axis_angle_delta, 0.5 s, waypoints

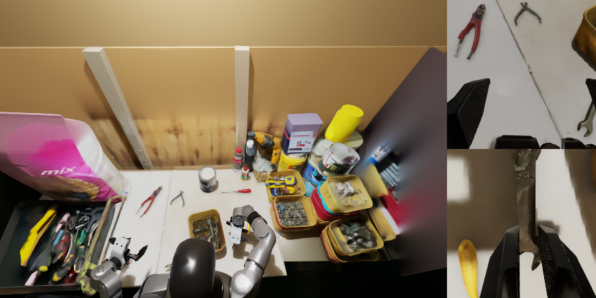R 253 -136 41, -20 3 -98, 15 99 0, 14. L 160 291 187, 76 -27 -59, -31 -95 4, 82. Camera -50 -61 1051, 66 0 -75, 3 -100 2

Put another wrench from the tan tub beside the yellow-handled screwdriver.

right position: 0.1 -0.4 -2.8; rotation: -0.94 -0.23 0.24 0.7; gripper: 0.0
left position: 0.0 0.0 0.0; rotation: 0.95 0.25 0.19 0.1
